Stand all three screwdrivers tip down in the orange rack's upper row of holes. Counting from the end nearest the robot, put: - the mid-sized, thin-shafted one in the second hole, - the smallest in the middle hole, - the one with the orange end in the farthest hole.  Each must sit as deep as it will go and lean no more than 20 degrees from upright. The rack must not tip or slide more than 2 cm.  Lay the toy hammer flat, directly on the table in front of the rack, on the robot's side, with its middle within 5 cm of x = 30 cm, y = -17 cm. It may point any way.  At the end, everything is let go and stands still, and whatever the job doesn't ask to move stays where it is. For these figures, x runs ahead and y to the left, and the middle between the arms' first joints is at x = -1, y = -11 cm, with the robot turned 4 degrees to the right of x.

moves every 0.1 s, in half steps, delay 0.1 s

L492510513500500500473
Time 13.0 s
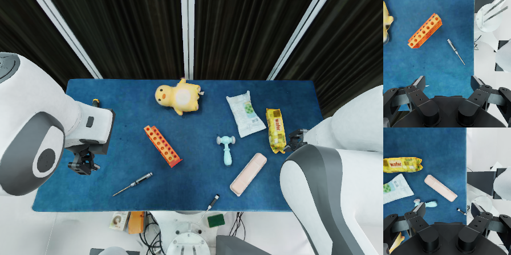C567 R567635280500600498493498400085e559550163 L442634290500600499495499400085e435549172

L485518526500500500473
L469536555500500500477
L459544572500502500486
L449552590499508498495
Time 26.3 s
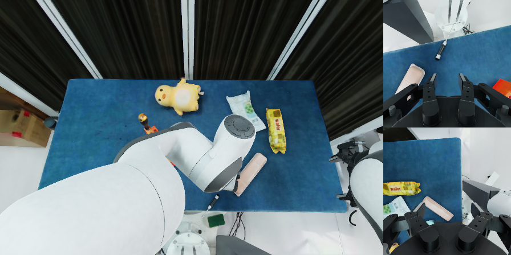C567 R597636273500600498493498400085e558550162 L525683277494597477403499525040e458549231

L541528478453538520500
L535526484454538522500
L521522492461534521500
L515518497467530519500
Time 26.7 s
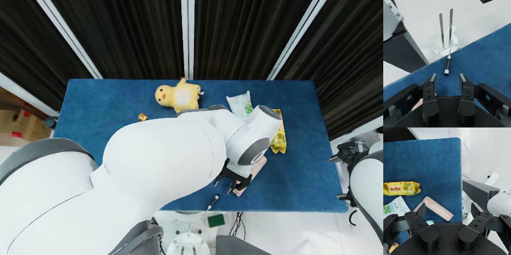C567 R597635273500600498493498400085e558550162 L532690272470582451414500551040e471563249

L508508501478522514500
L507504502487514509500
L502500503495506504500
hold
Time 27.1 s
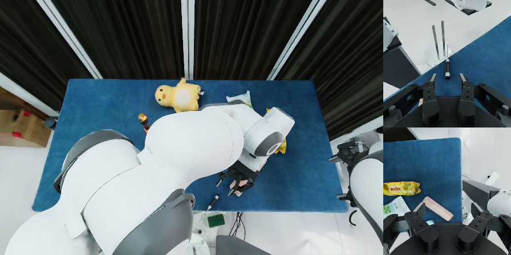C567 R597635273500600498493498400085e558550162 L533692271456571445422500563040e479575257

hold
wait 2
L497508492
L492518486
L483536473
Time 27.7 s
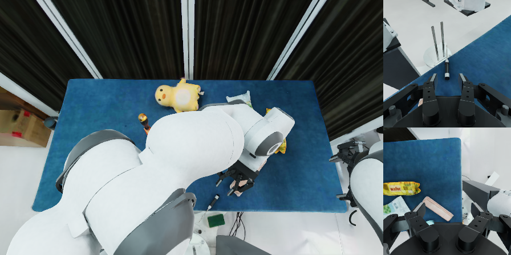C567 R597635273500600498493498400085e558550162 L533693271455571445422500563040e479575257

L477546465500502500500
L475544463
L479538471
L486526481
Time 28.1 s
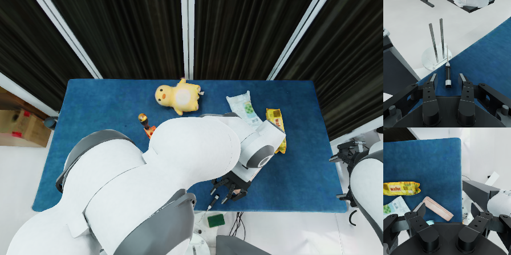C567 R597635273500600498493498400085e558550162 L528701264454570445423500564040e479575257

L488518487
L494508495502500499460
L497502500502500499460
L498500501500500500463
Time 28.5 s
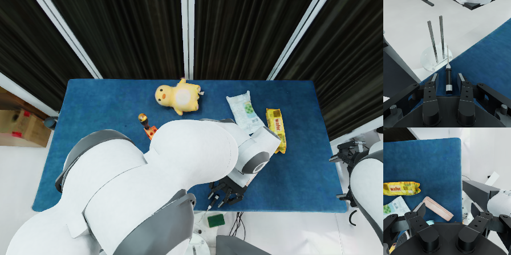C567 R597635273500600498493498400085e558550162 L526704262455570445423500564032e479575257

L500500500500500500473
L500500500500500500482
L501500502500500500490
L501486502500500500490
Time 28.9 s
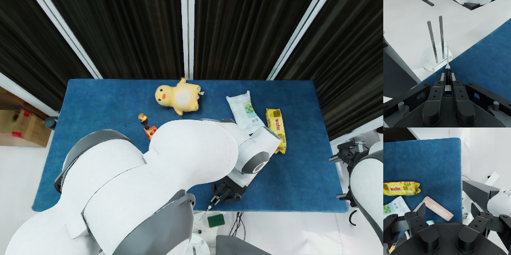C567 R597635273500600498493498400085e558550162 L526704262455570445423500564011e479575257

L500472500500500500490
L489448508
L479436515502498499490
L468440524504492495490
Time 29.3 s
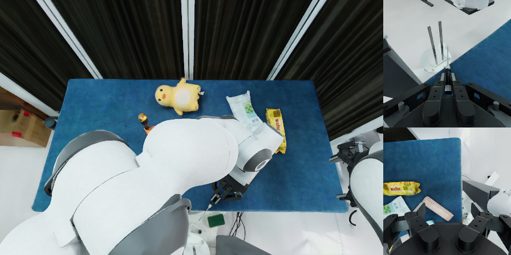C567 R597635273500600498493498400085e558550162 L525697263455571446423499564010e476571255

L466450525508488491490
L468464521513484491490
L473470517514484489490
L483480510511488492490
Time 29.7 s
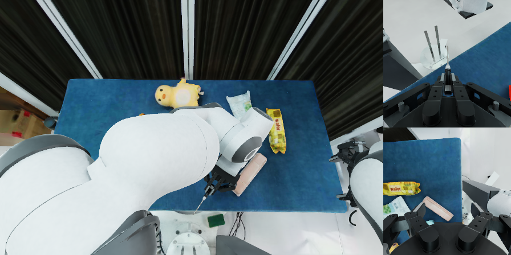C567 R597635273500600498493498400085e558550162 L519687269464577448417499556010e468561249

L488488507506490495490
hold
hold
hold
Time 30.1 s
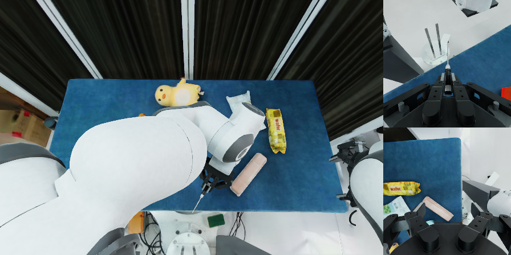C567 R597636273500600498493498400085e558550162 L517685271469580449414499551010e464557245

hold
L502496499505494496490
L501492502510486493490
L496482508517474490490
L491478512523466491490
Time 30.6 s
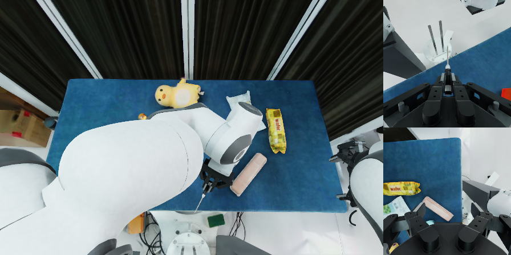C567 R597636273500600498493498400085e558550163 L517684272475584451411500545010e462554242

L481470521530460490490
L473466525534454489490
L462460536538452492490
L455460540536452495490
